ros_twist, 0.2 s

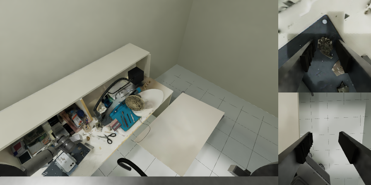R 212 -624 132, 25 -24 -94, -69 -72 0, 46. L 463 526 18, 24 11 -97, 41 -91 0, 36. Base. Camera 62 -1 1114, 66 0 -75, 0 -100 0

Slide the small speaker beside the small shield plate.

right_twist: {linear: {x: 0.000, y: 0.000, z: 0.000}, angular: {x: 0.00, y: 0.00, z: 0.00}}
right_gripper: {position: 0.044}
left_twist: {linear: {x: 0.000, y: 0.000, z: 0.000}, angular: {x: 0.00, y: 0.00, z: 0.00}}
left_gripper: {position: 0.042}
cmd_vel: {linear: {x: 0.000, y: 0.000}, angular: {z: 0.00}}
